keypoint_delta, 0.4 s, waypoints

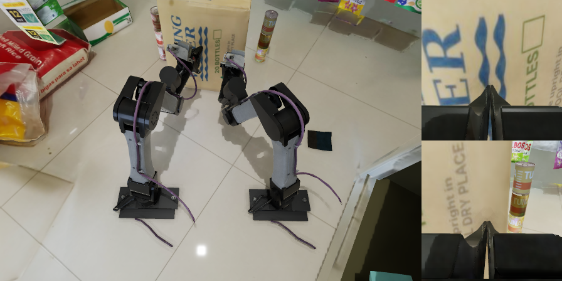R 111 637 674, 21 -29 93, 97 -2 -23, 0. L -25 624 697, 45 -36 81, 87 0 -49, 0. Camera 856, 2 89 45, 100 -2 0

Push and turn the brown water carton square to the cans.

R518482521495483494495483495 L518477505487482499486482497
